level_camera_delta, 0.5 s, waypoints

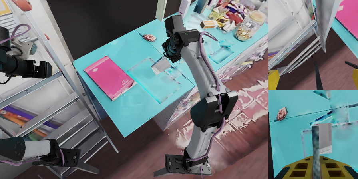R 191 578 543, 12 83 55, 51 43 -75, 6. L -379 527 384, 3 89 46, 100 -2 -3, 94. Camera 827, 2 86 50, 100 -2 0

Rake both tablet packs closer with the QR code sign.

R499475583551513527494
